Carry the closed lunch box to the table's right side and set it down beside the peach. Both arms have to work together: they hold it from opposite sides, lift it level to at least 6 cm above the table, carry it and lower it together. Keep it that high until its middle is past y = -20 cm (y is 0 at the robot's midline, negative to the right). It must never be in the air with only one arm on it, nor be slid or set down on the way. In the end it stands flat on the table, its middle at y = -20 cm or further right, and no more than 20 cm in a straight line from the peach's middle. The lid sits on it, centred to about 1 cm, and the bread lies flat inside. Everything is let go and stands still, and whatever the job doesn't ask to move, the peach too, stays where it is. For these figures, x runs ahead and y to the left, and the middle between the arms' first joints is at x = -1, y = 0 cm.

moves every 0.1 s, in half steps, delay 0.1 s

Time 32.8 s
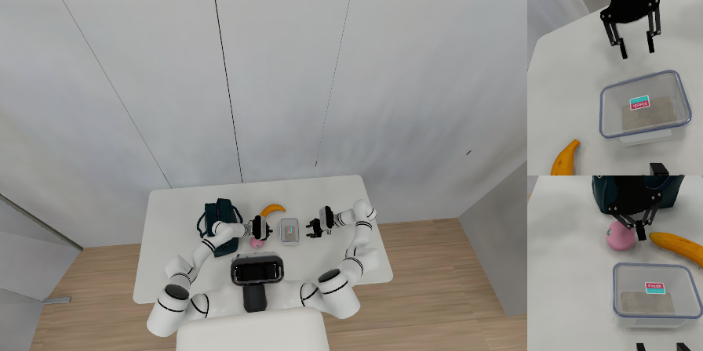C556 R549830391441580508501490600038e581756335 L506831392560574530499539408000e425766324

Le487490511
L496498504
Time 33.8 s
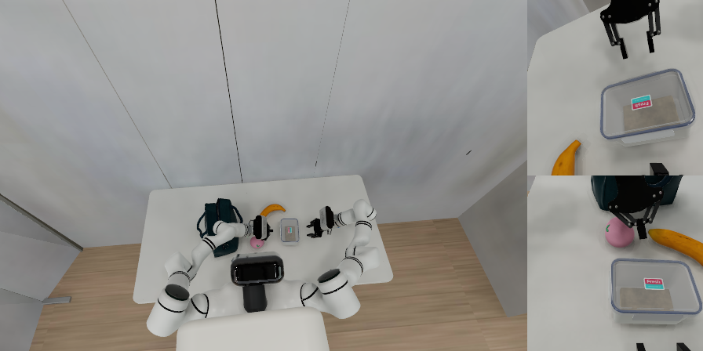C556 R549833391441581509501490599038e580756336 L506834392559575531499539408000e426766326

R466562501500500500500 L536558499
R474540500 L526536498e521492512
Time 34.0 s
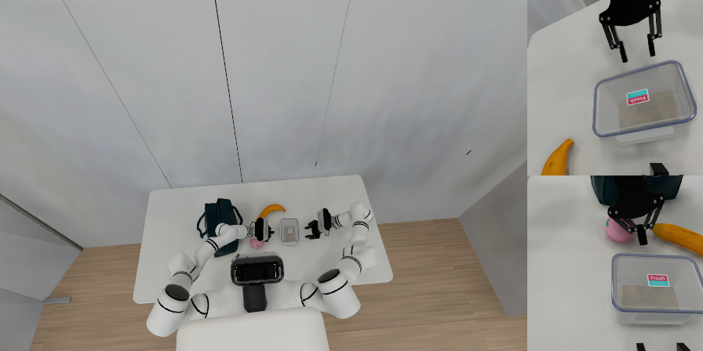C556 R546839392442581509501490599038e578757337 L509841392559575530498539408000e429766326

R474526500 L528520498e517488515
R470526501 L526522506
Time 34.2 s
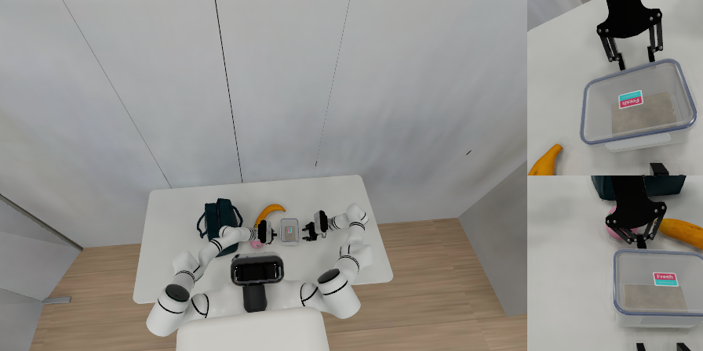C556 R545842392442581509501490599038e576757338 L511843392560574530499539408000e432765327

R464522499 L532520501
R466512499 L536508499
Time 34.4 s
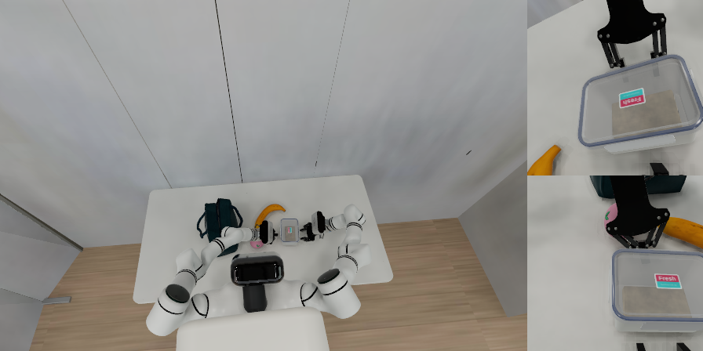C556 R541844392442581509501490599038e574758338 L514846392559575530499539408000e435764328

R476504500 L526502500
R482502497 L518498500
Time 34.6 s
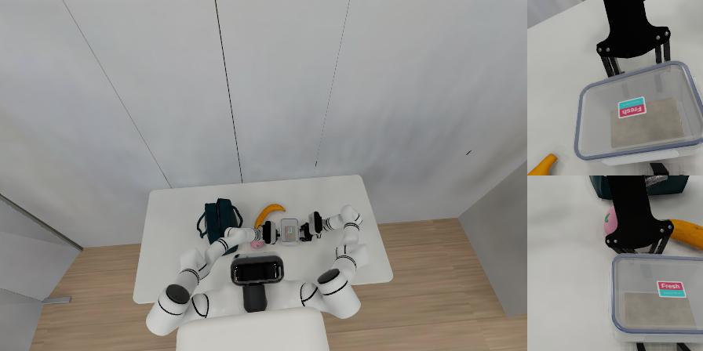C556 R539845392442581509501489599038e573759338 L517846393560574530499539408000e438764329

R488500495 L512496499e497488514
R486498495 L512496499e493488515
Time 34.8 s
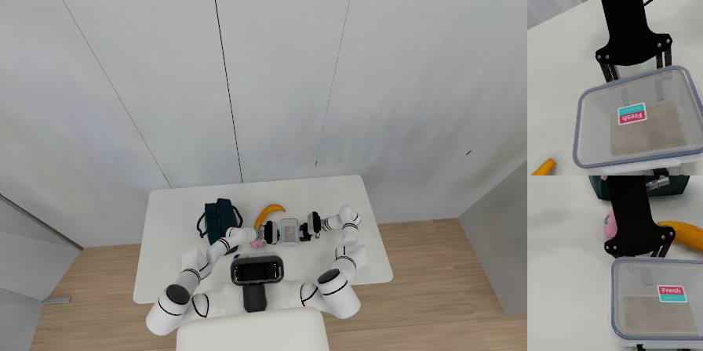C556 R539845392442581509501489599038e573760337 L517846392559575530499538408000e438763330

R486474495 L510470501
R486452495 L510448501
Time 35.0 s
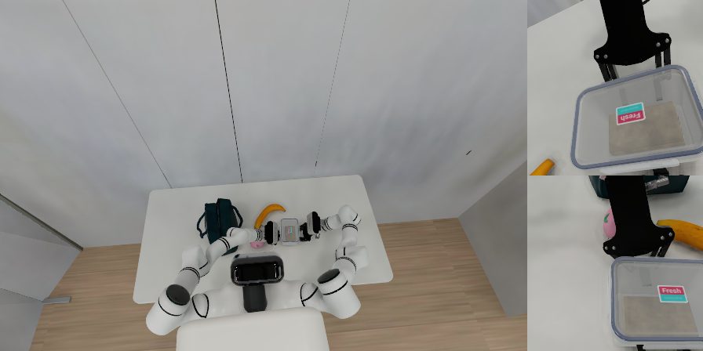C556 R539843392443582509502490599038e574761335 L517845392559575530500537407000e436761331

R486424495 L508420501
R489406493 L508402501
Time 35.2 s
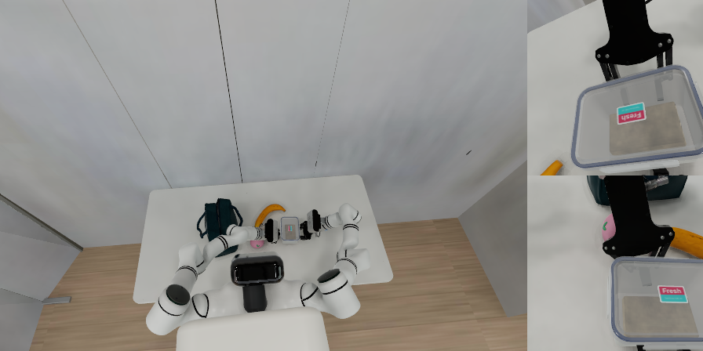C556 R538836392443582509502490599038e576761334 L517838392558575530500537407000e432760333

R488416495 L508412503
R488434495 L510430503
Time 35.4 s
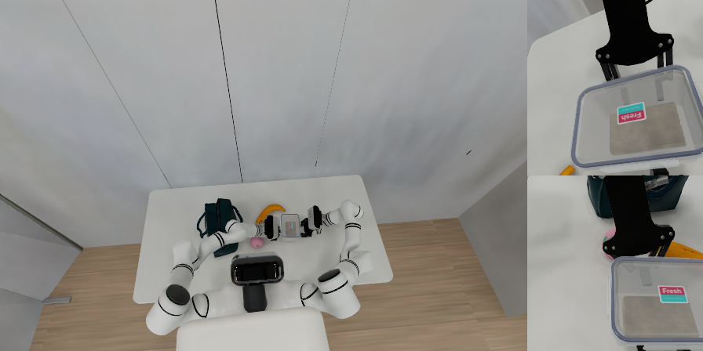C556 R538828392443582510502490599038e577761333 L517829392559575530499538407000e429757335

R488464495 L510460501e487478515
R488484497 L510482501e493486509
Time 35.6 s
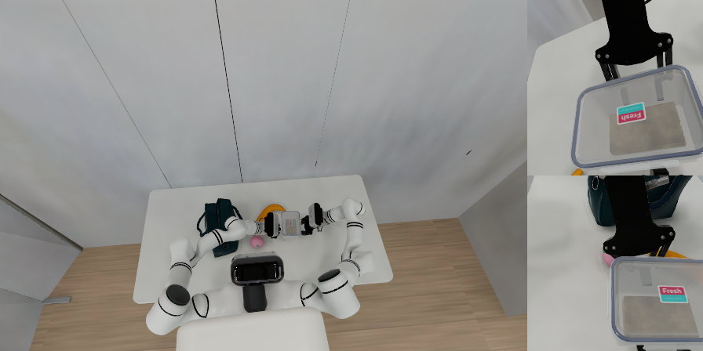C556 R538824392443582510502489599038e578760333 L517825392558575530499538408000e427755336

R486494495 L510492501
R488494495 L510490501
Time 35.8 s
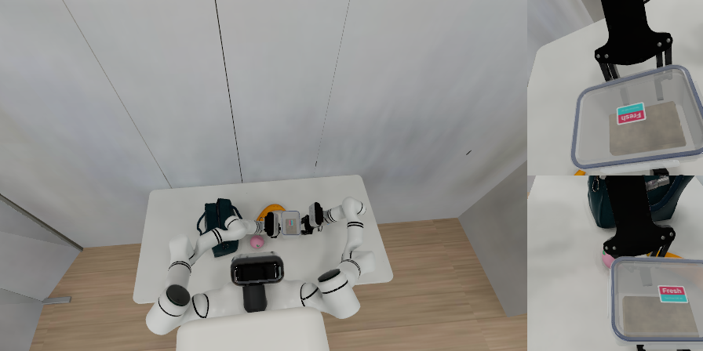C556 R538824392443582510502490599038e578760333 L517825392558575530498538408000e427754337

R488494495 L510490501
R488496495 L510492501
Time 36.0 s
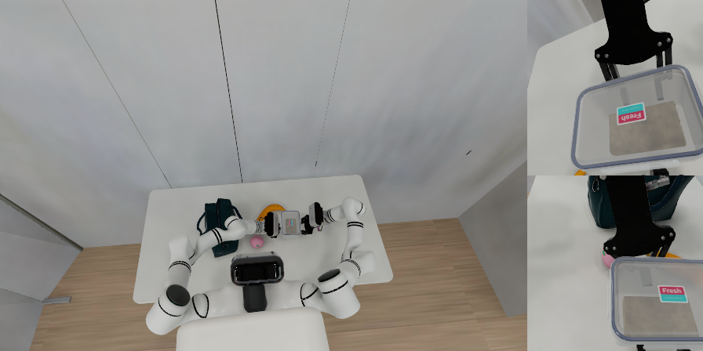C556 R538824392443582510502489599038e578760333 L517825392558575530498538408000e427754337

R488496495 L510492499
R488496495 L510492499
R488496495 L510492501
R488496495 L510492501
R490496495 L512492499
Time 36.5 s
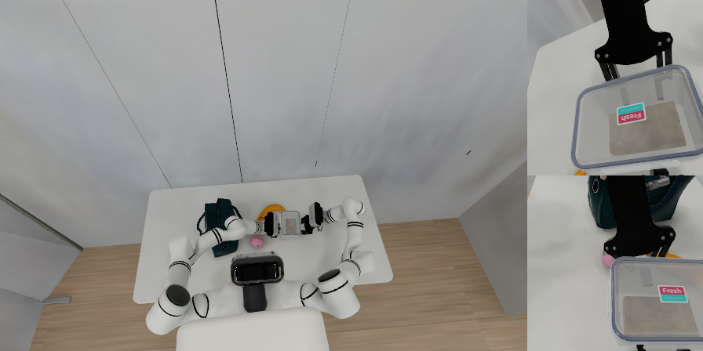C556 R538823392443581510502489599038e578760333 L517825392558575530498538408000e426754337

R490496495 L512490499
R492498495 L512490499
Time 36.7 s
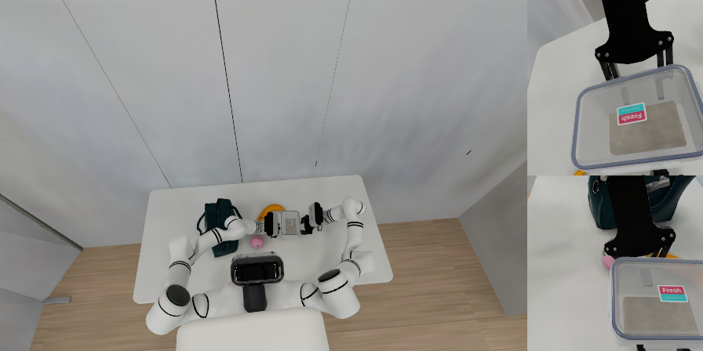C556 R538823392443581509502490599038e578760333 L517825393558575530499538408000e426754337

R492498497 L512490499
R492498497 L514490499
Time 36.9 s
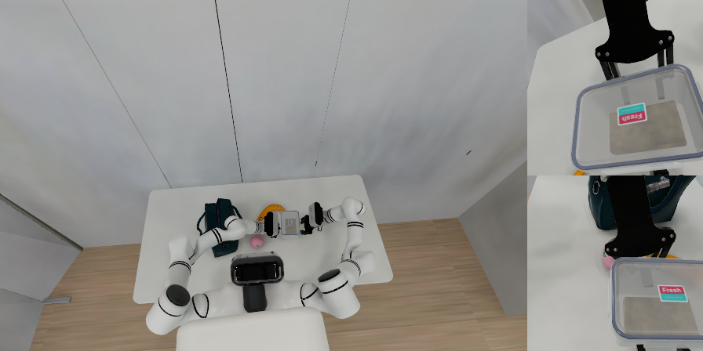C556 R538823392442581509502490599038e578760333 L517825393558576530499538408000e426754337

R492498497 L514490499
R492498497 L514490499
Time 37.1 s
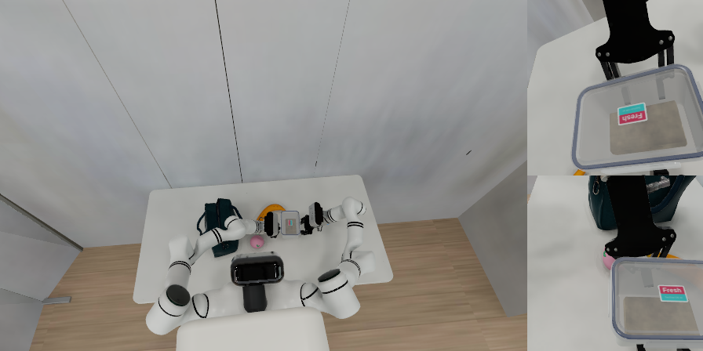C556 R538823392442581509502490599038e578760333 L517825393558576530499538408000e426754337

R492498497 L514490499
R492498497 L514490499
R492498497 L514490497
R492498497 L514490497
R507498489 L527490488
R520498480 L542490479
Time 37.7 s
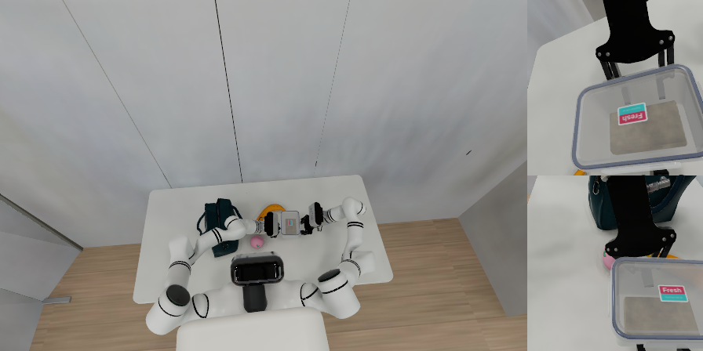C556 R538823391442581509501489599038e579760332 L517825392558576531499538408000e427754337

R530502472 L552494472
R532504473 L553496470
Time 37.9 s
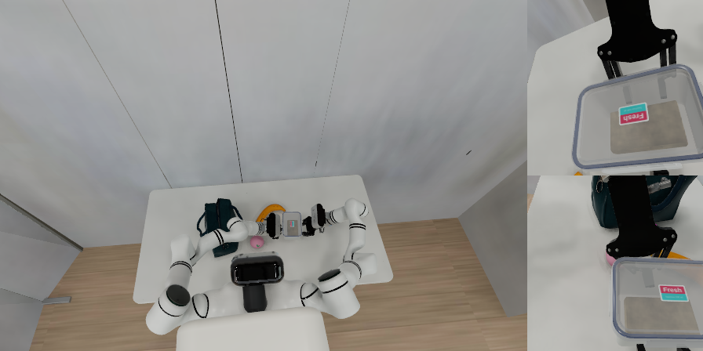C556 R542824389442581509501490599038e580761330 L521826390558576531499538408000e429755337

R520530480 L542520477
R507554491 L529544488
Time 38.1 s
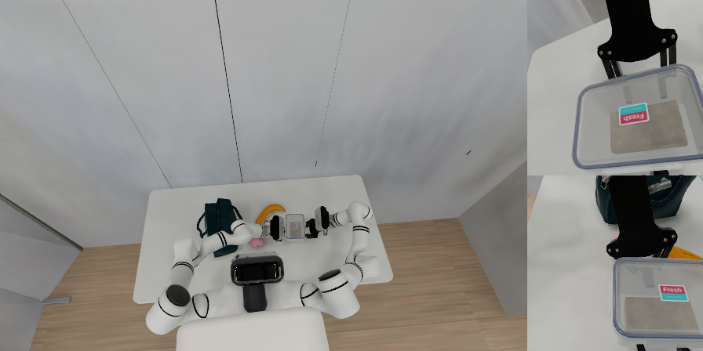C556 R545826387442581509501489599038e581761329 L524828388558576531498539408000e431757336

R497566494 L519558494e525510492
R494560496 L517552493e524504496
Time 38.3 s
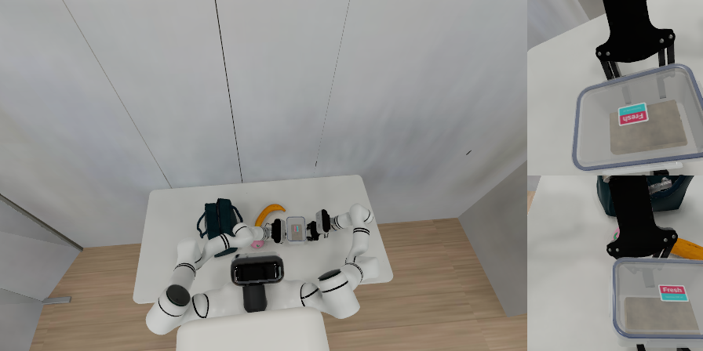C556 R545833386442581509501490599038e580762328 L524835388558576530498538408000e434758335

R494542500 L516532497
R496534500 L516524497
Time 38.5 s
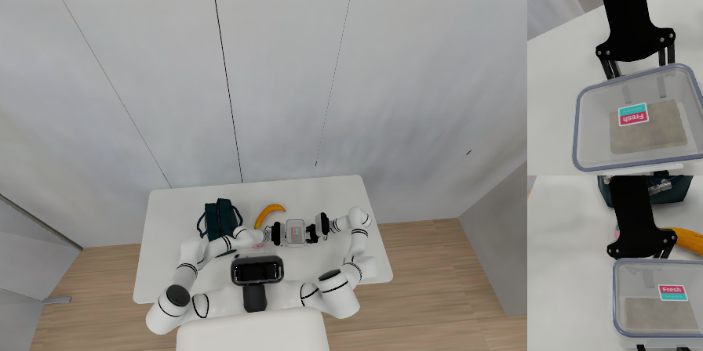C556 R545837386442581509501490599038e579762329 L524840388558576530498539408000e436758334

R496532500 L516522495
R494524498 L516514495
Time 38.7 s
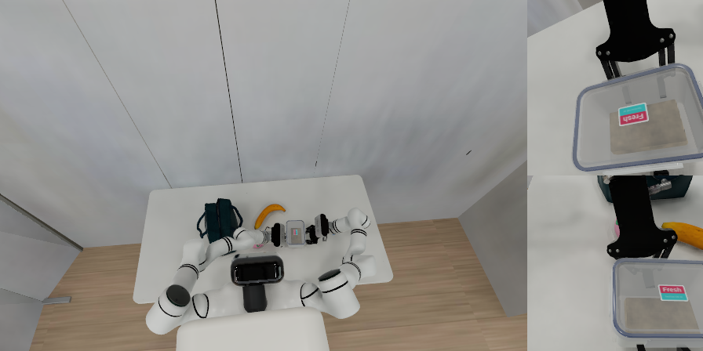C556 R545841386442581509501490599038e578762330 L524843388558575530498539408000e437759334

R494518500 L516510495
R494516501 L516508497e514494503
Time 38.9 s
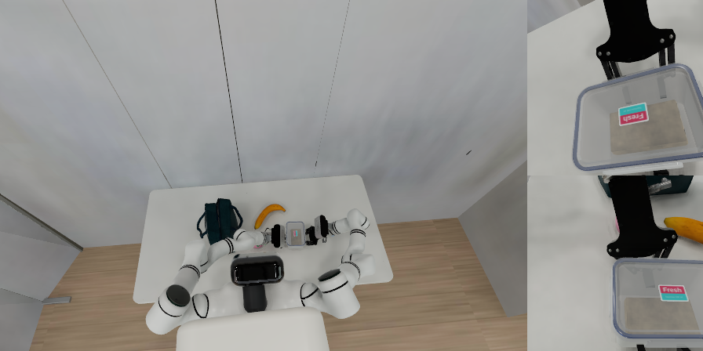C556 R545843386442581509501490599038e578762331 L524845388558575530498539408000e439759333

R494512500 L516504495e511492507
R498506502 L510496499
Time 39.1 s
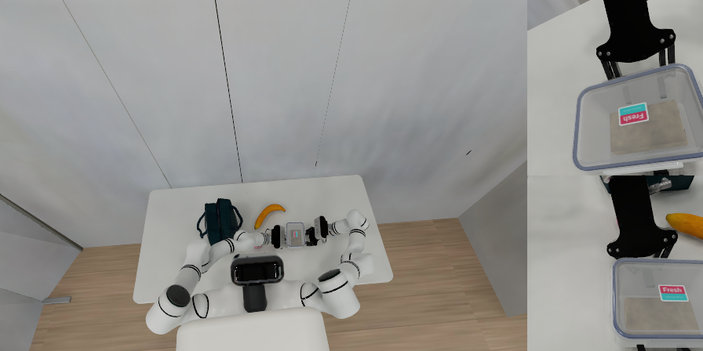C556 R546844386442581509501490599038e578762331 L524846387558575530498538408000e440759333

R502502502 L504494498
R506500502 L500496500
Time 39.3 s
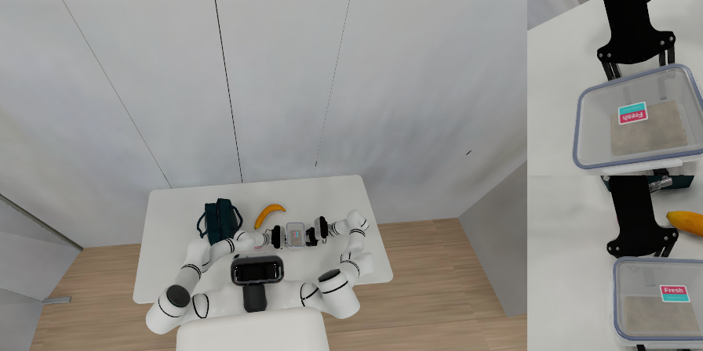C556 R545845386442581509501490600038e577761332 L524846387559575530498538408000e439759334

R512500503 L496498500
R514500503 L492498501
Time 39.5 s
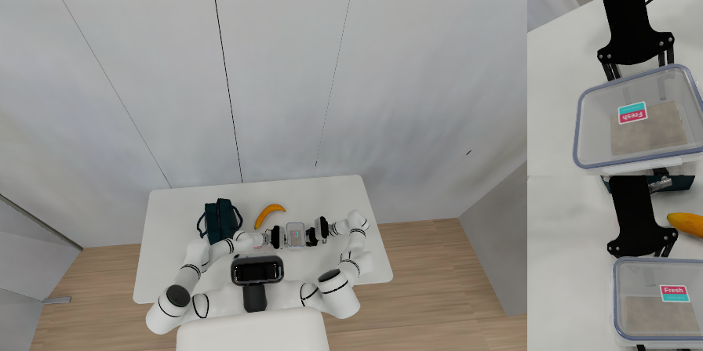C556 R546845386441580508501490600038e578761333 L524846387560574530498539408000e438759334

R516502503 L492500503e491490509
R512502503 L496502502e497490510
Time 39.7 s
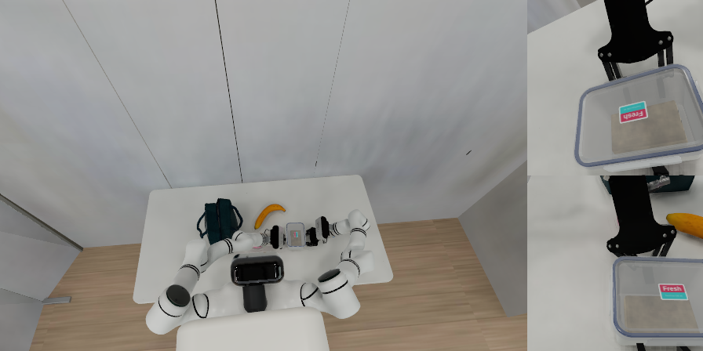C556 R546845386441580508501490600038e578760333 L523846387560574530498538408000e438758334

R510502503 L500498504
R508502503 L500498504
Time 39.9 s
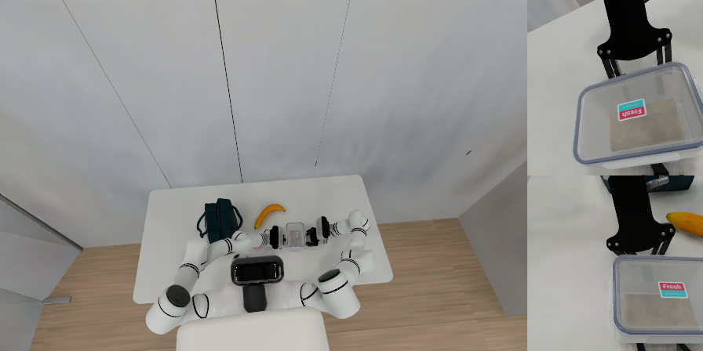C556 R546845386441580508501490600038e578760333 L523846387560574530499539408000e438758335

R508502503
R508502503
R508502503
R506502500
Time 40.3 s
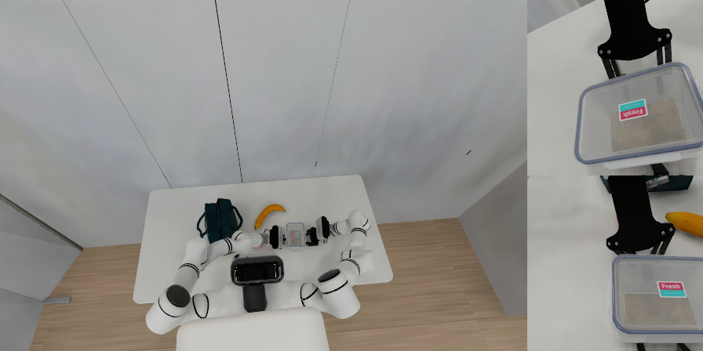C556 R547845386441580509501490599038e578760333 L523846387560574530499539408000e438758335

hold
hold
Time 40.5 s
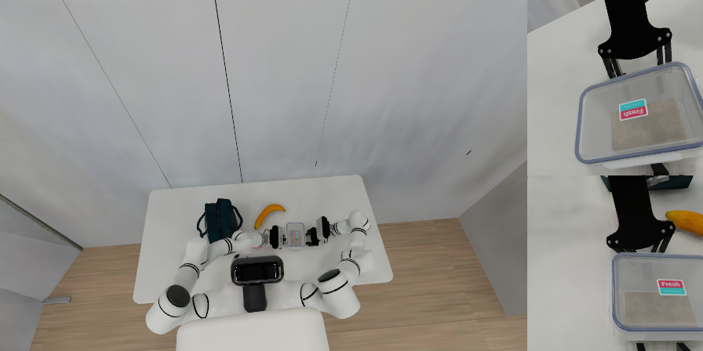C556 R547845386441580509501490599038e578760333 L523846387560574530499539408000e437757335

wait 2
R518486500 L484486499500498500514
R532472501 L468472499500498500508
R542442502500500498522 L455446506504502502540
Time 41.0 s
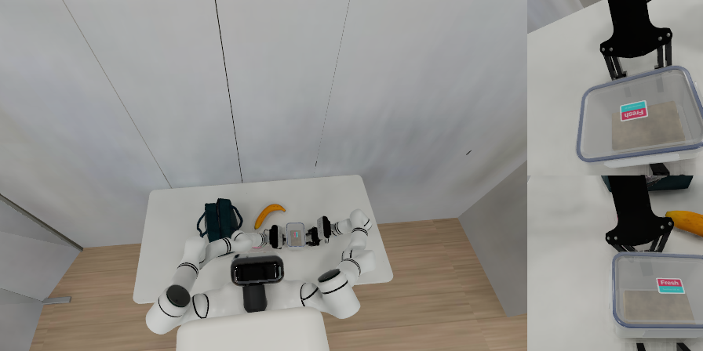C556 R550842386441581509501490599038e580759333 L521843387560574530500538407009e433755337

R542422500500500500522 L451426506504500502540
R534428499502498500515 L461430507504502502540
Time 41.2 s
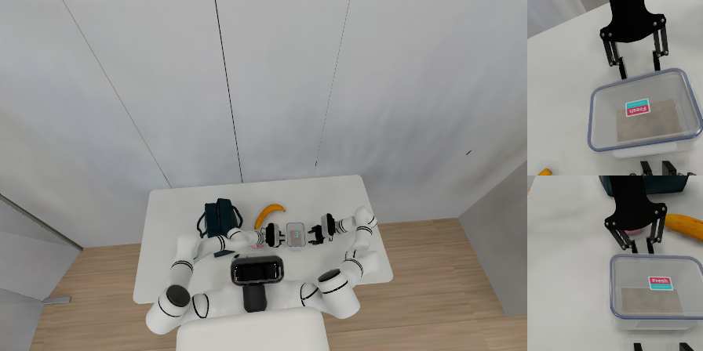C556 R554834387441580509501490599056e583757332 L518835386560574531501538407038e426752338

R524446498 L467448507504502504522
R510470499 L484474505500500502509
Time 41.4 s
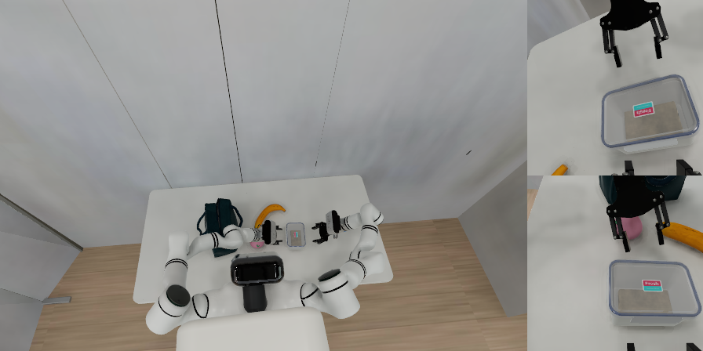C556 R556829387442581509500489599058e585756331 L514830387559574531500539408057e422749340

R504492498 L496492502
hold
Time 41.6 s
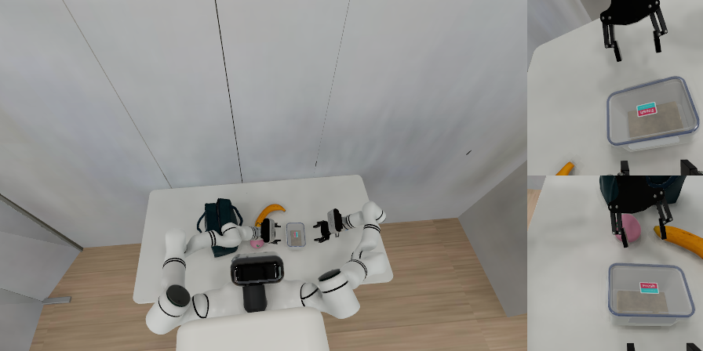C556 R557827387442581509500489599058e586756331 L514828388560574531499539408059e420748340

hold
hold
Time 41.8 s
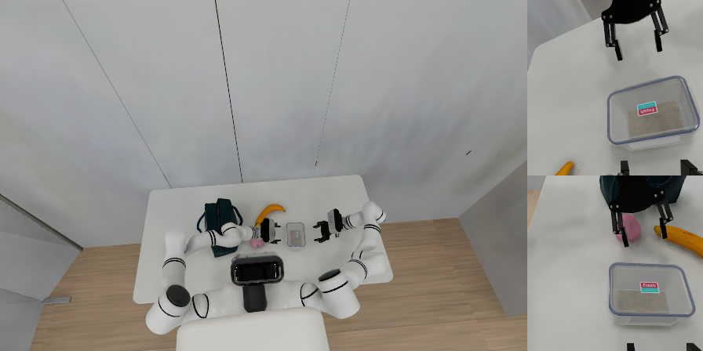C556 R557827387442581509500489599058e586756331 L514828388560574531499539408059e420748340

hold
hold
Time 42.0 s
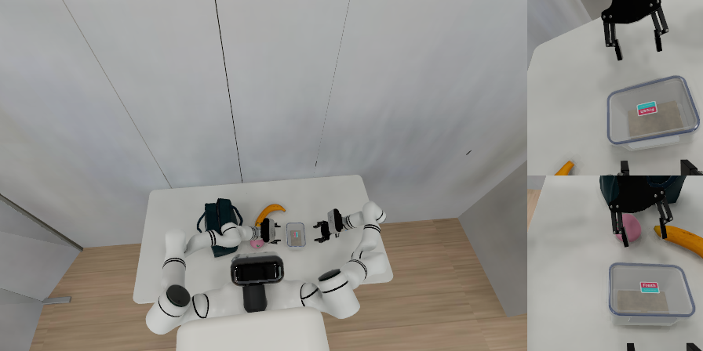C556 R557827386442581509500489599058e586756331 L514828387559574531499539408059e420748340

hold
hold
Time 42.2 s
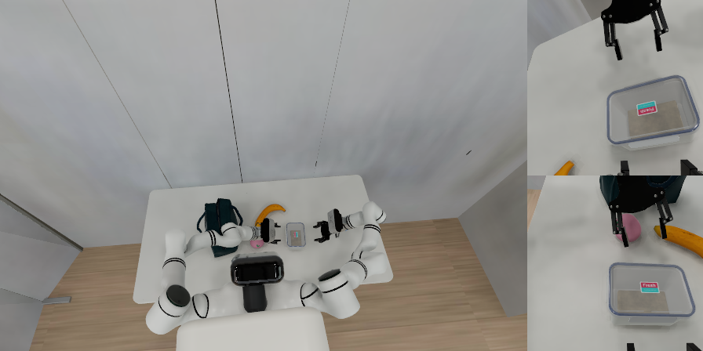C556 R557827386442581509500489599058e586756331 L514828387559574531499539408059e420748340

hold
hold
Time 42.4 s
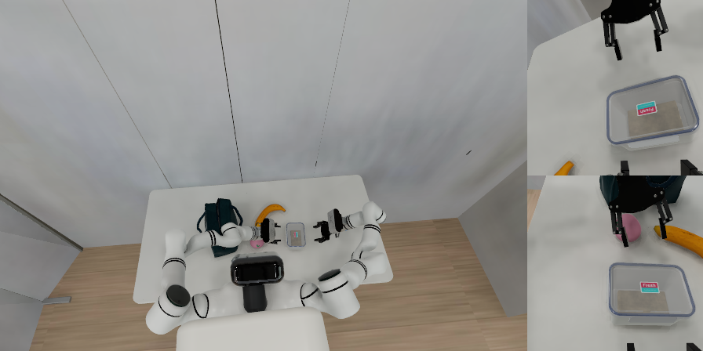C556 R557827386442581509500489599058e586756331 L514828387559574531499539408059e420748340

hold
hold
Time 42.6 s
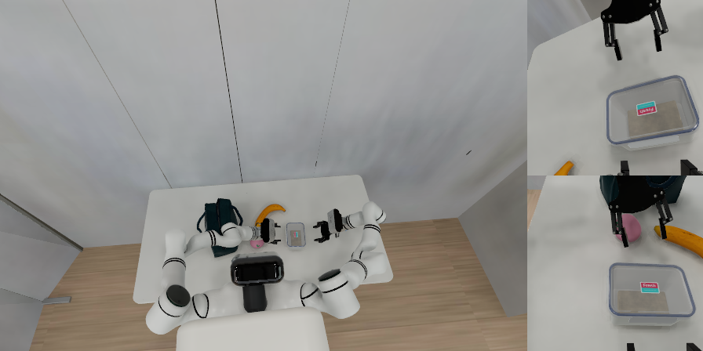C556 R557827386442581509500489599058e586756331 L514828387559574531499539408059e420748340

hold
hold
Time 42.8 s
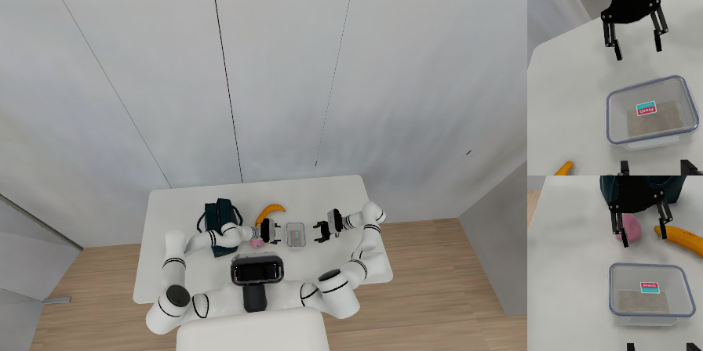C556 R557827386442581509500489599058e586756331 L514828387559574531499539408059e420748340

done
